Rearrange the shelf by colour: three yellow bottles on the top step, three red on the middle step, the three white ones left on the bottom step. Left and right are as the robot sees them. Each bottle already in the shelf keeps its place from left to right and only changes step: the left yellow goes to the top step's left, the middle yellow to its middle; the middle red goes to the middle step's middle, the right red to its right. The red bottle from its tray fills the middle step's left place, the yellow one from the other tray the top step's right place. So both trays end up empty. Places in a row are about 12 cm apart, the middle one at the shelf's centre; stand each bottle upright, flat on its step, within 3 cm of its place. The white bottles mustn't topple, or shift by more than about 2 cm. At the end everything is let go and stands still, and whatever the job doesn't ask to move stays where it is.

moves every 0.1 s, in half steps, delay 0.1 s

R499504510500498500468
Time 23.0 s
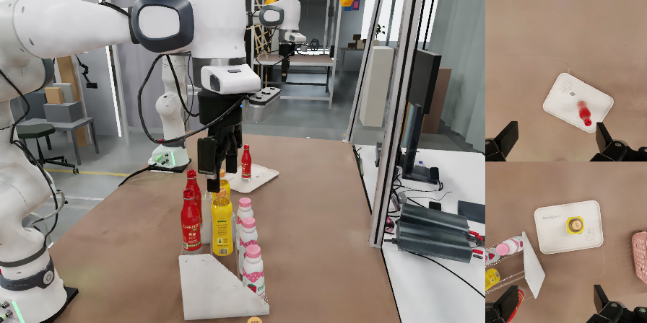C523 R491575391501600496469497405087e378527426 L549575660495600496485496401088e439529684

R499510520500498500468
R495524555500494500469
R493536585500490500487
R487550623501482498500
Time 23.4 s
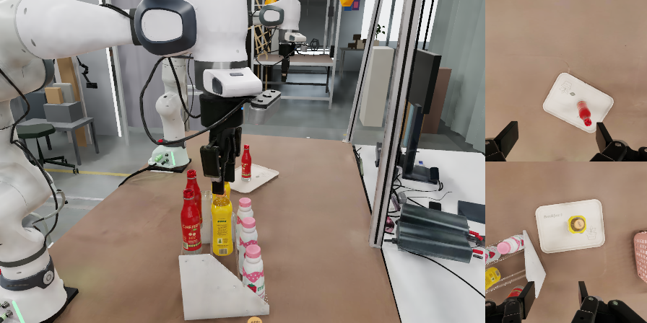C523 R492577394500600496471497404055e378527426 L549575660495600496485496401088e439529684

R478558648502476499500
R469564659502472499500
R466566663502470499500
R464566660505468497500
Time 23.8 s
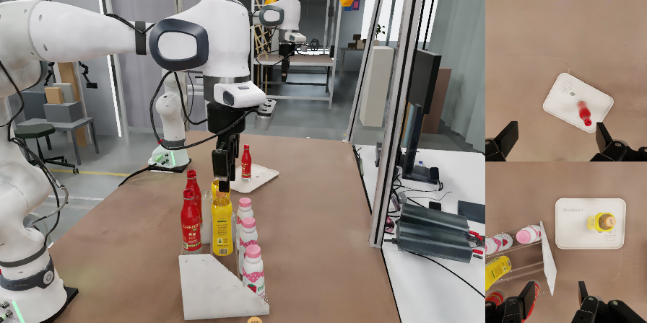C523 R492586415499600497486497401055e374526430 L549575660495600496485496401088e439529684

R467566657505466497500
R467568657507468498512
R470568656506466500512
R471566652506470500511
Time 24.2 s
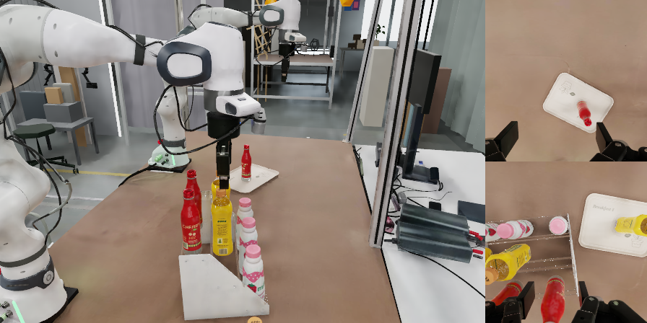C523 R489597439499600497502497400061e370525433 L549575660495600496485496401088e439529684

R472564648506474500500
R477558630506482500500
R481552613504490499500
R489542584
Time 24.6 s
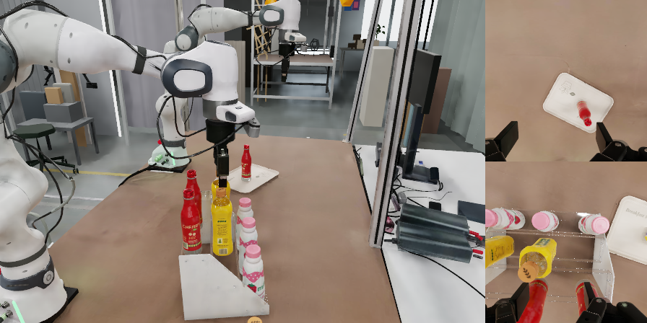C523 R486607460499600498517498401067e370525436 L549575660495600496485496401088e439529684

R495534565
R500520539504504499500
R502510523504506499500
R502502515504506499500
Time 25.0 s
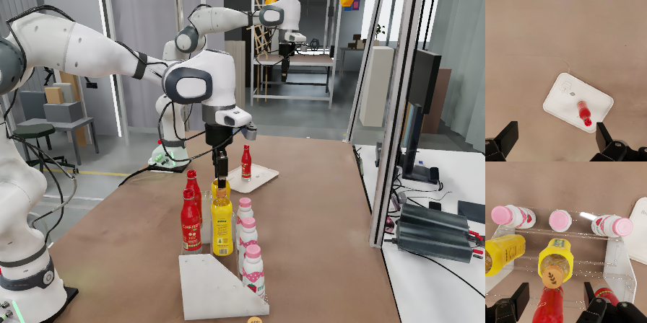C523 R484612468500600498519498402067e370525437 L549575660495600496485496401088e439529684

R501500513504506499500
R501500513504506499500
R499500512504506499500
R499500510
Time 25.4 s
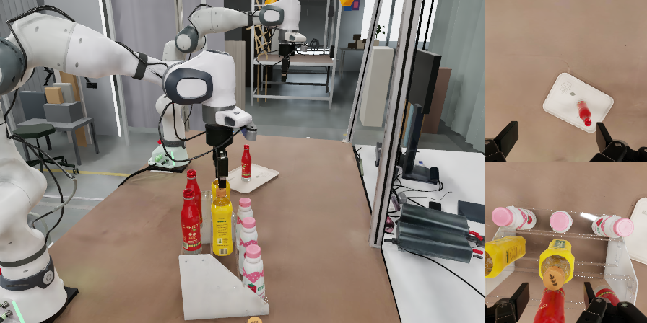C523 R485612469500600498518498402067e371525437 L549575660495600496485496401088e439529684

R498500508
R498500506
R497500503
hold
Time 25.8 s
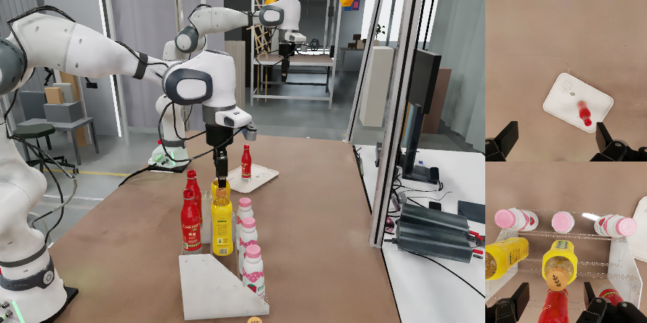C523 R485613470500600500516500401067e371525437 L549575660495600496485496401088e439529684

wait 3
R500508500
R500518500
R500532500
R500542500
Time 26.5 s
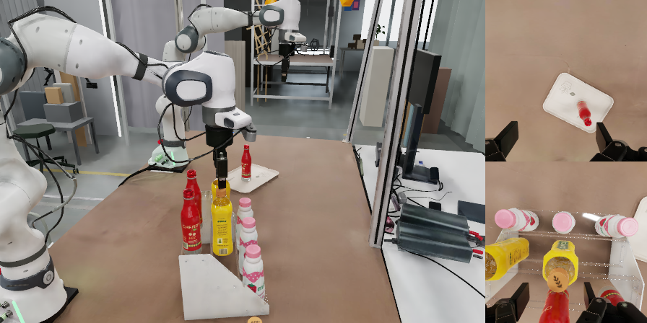C523 R485614470500600500516500401067e371525437 L549575660495600496485496401088e439529684

R502544501
R504542501
R504534501
R506526502
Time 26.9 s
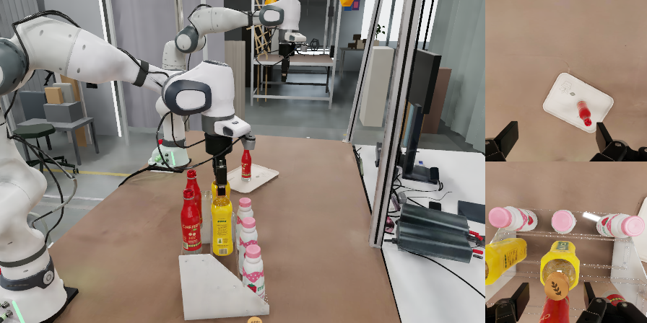C523 R484620470500600500516500401067e371525437 L549575660495600496485496401088e439529684

R506518502500498500483
R506512502498498499483
R506508502498498499460
R504506501498498501460
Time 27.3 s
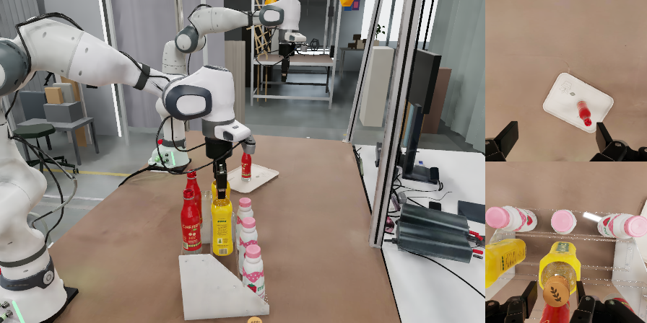C523 R484622470501600500516500401049e372526437 L549575660495600496485496401088e439529684

R504504499498498501460
R505504497498500501469
R505504497498500501471
R505504497498500501471
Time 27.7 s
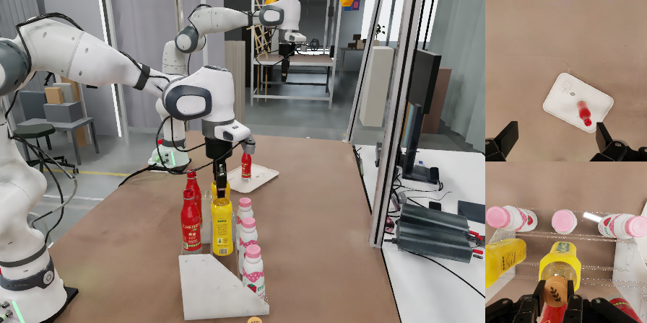C523 R484622470501600500516500401029e372526437 L549575660495600496485496401088e439529684

R505504497498500501471
R505504497
R505504497
R505504497
R503504497
R501504496
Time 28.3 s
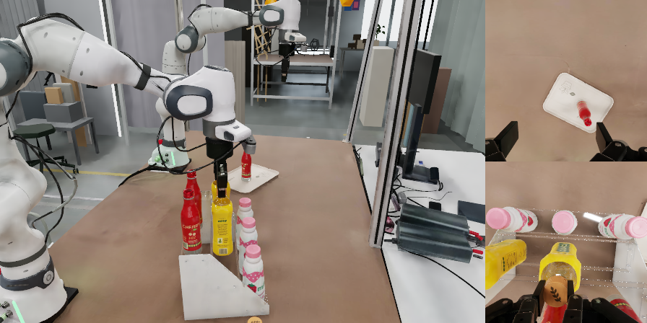C523 R485622470500600500516500401029e372526437 L549575660495600496485496401088e439529684

R501504496
R499502496
R499502496
R499488496
R500472494
R505452489
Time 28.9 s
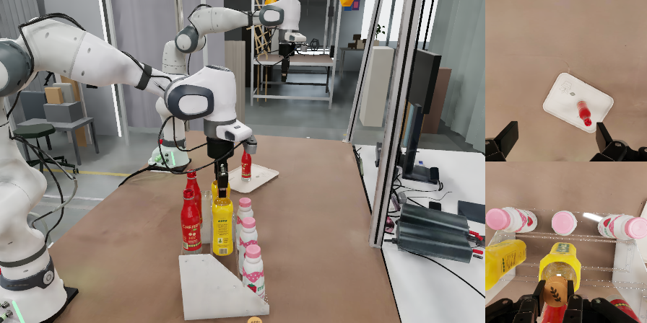C523 R485622470500600500516500401029e373526437 L549575660495600496485496401088e439529684

R511432484
R517430453
R524436421
R522454390
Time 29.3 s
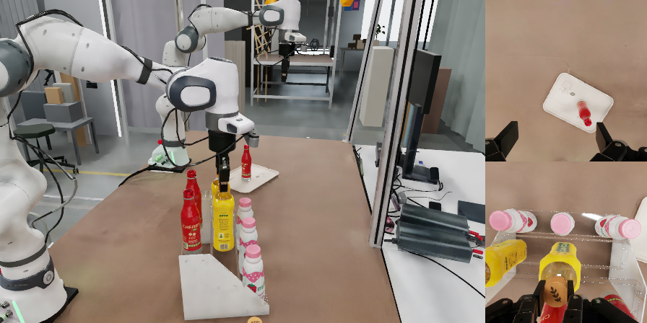C523 R486617470499600499516500401029e373526437 L549575660495600496485496401088e439529684

R516468372
R508478372502496499490
R500482378
R490484406
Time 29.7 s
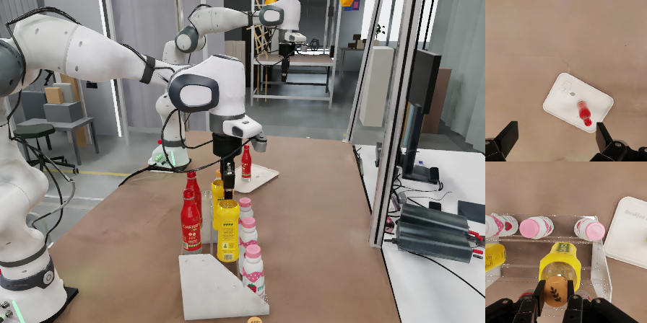C523 R491614451499600499513499401029e374526435 L549575660495600496485496401088e439529684

R480484430
R476484460501494498490
R477482479501494498490
R477480487501494496490
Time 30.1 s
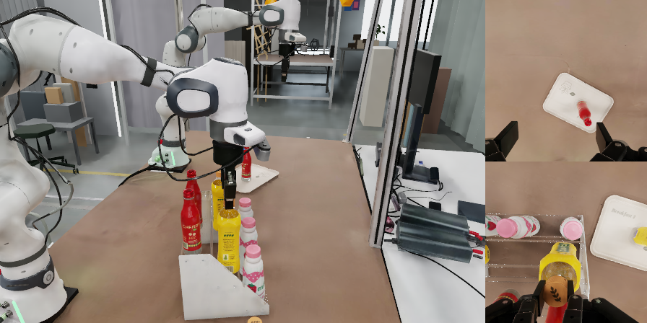C523 R491614442499600499513500401029e374526433 L549575660495600496485496401088e439529684

R478480490501494496490
R478480490501494496490
R478478490501494496490
R480480490501494496490
R484482491
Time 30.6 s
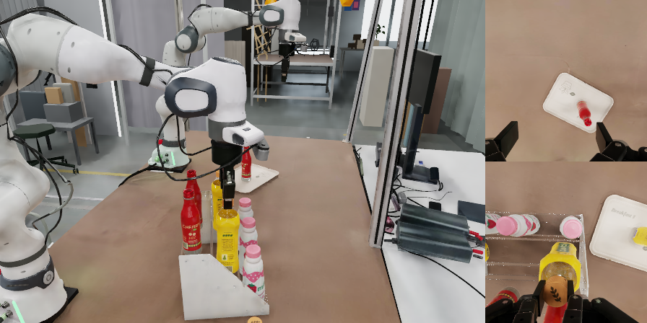C523 R490614441499600499514499401029e373526433 L549575660495600496485496401088e439529684

R489490495
R496498499
R501504502
R507506506
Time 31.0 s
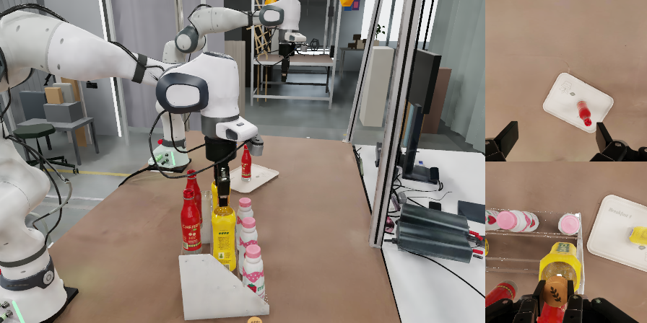C523 R488611440501600499516499401029e369525433 L549575660495600496485496401088e439529684

R509506506
R509504505
R509504505
R509504505
R509502505
R509502505
R509500505
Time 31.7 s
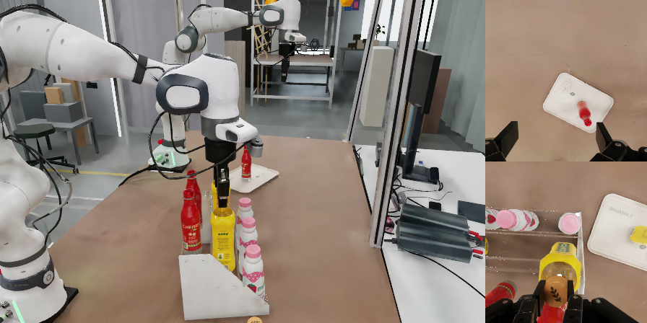C523 R487612440500600499516499401029e369525433 L549575660495600496485496401088e439529684

R507498504
R506496502
R504496501
hold
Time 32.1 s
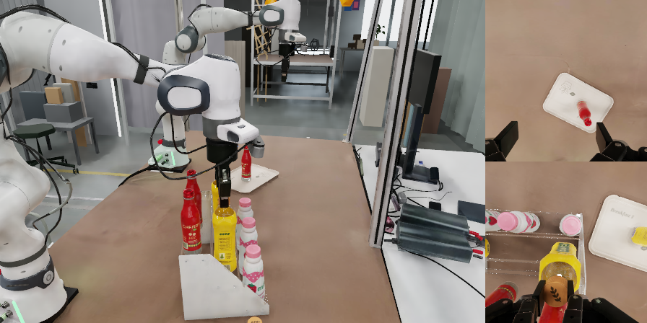C523 R488612440500600500515500401029e370525433 L549575660495600496485496401088e439529684

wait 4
R494508500
R492514500
R492528500502500501490
R492538500
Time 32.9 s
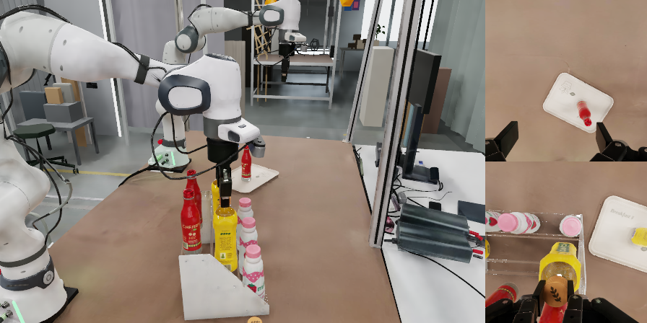C523 R489612440500600500515500401029e370525433 L549575660495600496485496401088e439529684

R492544500
R494546498
R494540498
R494532498
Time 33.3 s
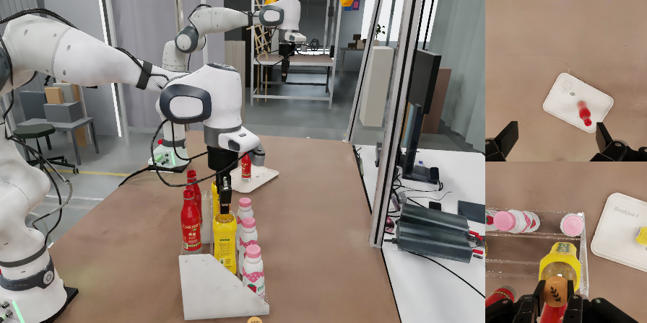C523 R488618440499600501515501401029e371525433 L549575660495600496485496401088e439529684

R494522498
R494516498
R494510498501500498526
R494508498501500498526
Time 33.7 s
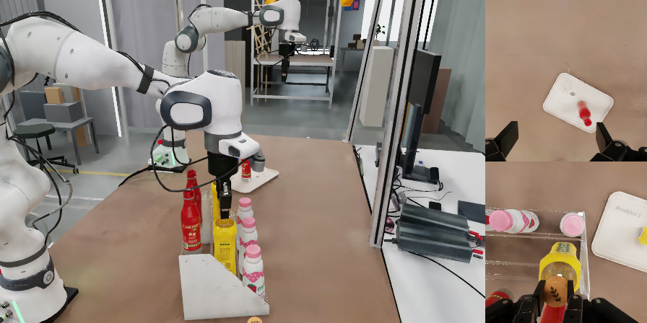C523 R488621440499600501515501401029e372525433 L549575660495600496485496401088e439529684

R496492501499500498526
R495476503499500498517
R497450510
R497424518
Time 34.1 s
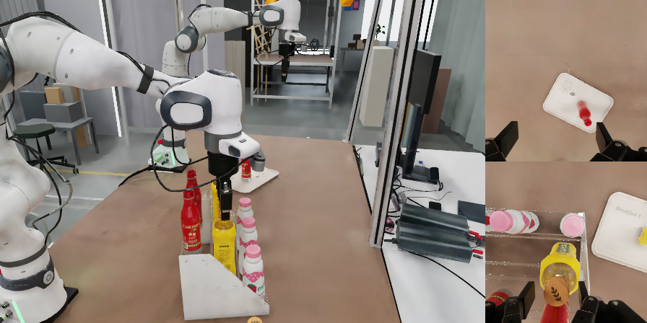C523 R489620440499600501515501401055e372525433 L549575660495600496485496401088e439529684

R489424555
R483432591
R473458636498498499500
R465478665498498499500
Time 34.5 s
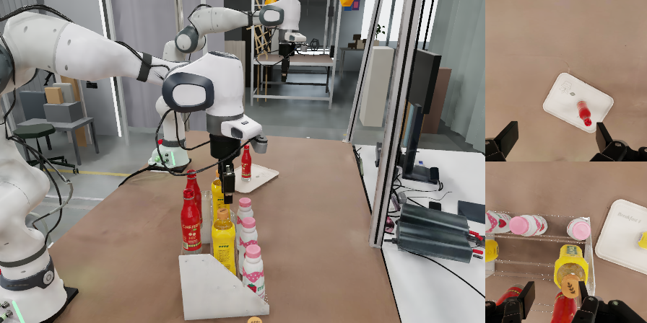C523 R490610448501600502518502402055e371525434 L549575660495600496485496401088e439529684

R461492680496496501512
R462498685496496501512
R468500676496498501511
R475502667495500503500
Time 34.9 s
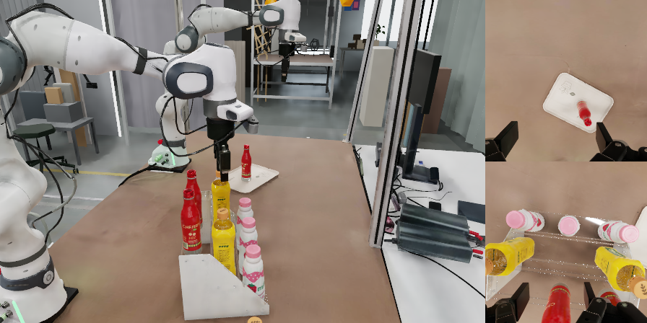C523 R485608475501600502523501403067e371526438 L549575660495600496485496401088e439529684

R485514639
R491526616495502503500
R499532581494504500500
R502530552492506500500
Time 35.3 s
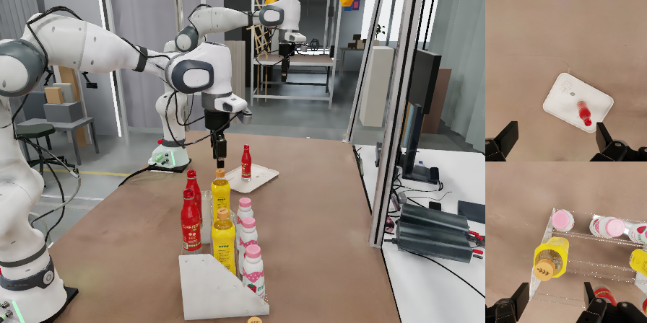C523 R481609496500600503525503403067e375527441 L549575660495600496485496401088e439529684

R507520527491506495500
R510508509491506494500
R511502499491504494500
R509498496491504494500
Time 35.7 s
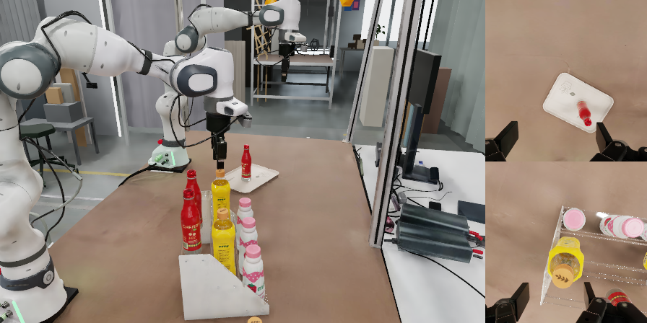C523 R481613503497600504525504403067e379528443 L549575660495600496485496401088e439529684

R507498496491504494500
R507500496491504494500
R505502497491504494500
R502502501495502496500
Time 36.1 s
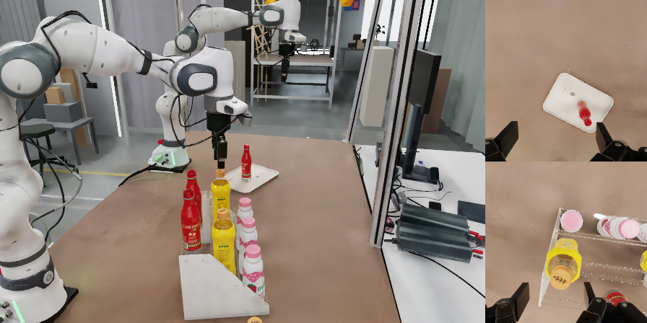C523 R481613503498600502524503403067e379528443 L549575660495600496485496401088e439529684

hold
hold
R503502497
hold
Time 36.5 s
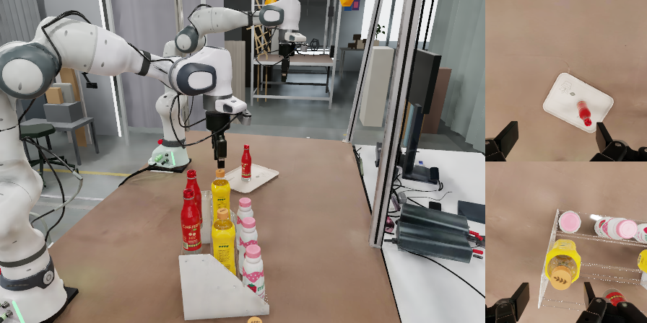C523 R482613503500600500523500403067e379528443 L549575660495600496485496401088e439529684

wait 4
R503506497
R504514495
R505528495
R504540495
R502544494
R498544493
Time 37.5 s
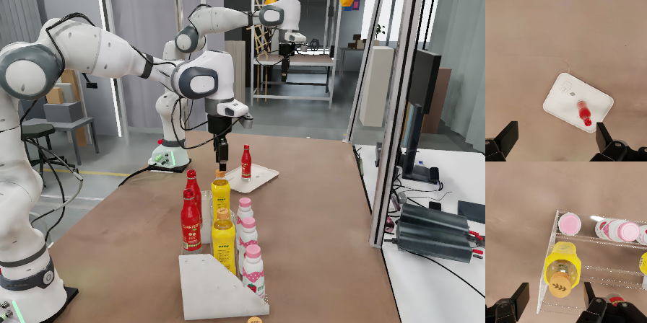C523 R483616503500600500523500403067e381528443 L549575660495600496485496401088e439529684

R496534493
R496526493
R494516492499500498483
R494512492499502498483
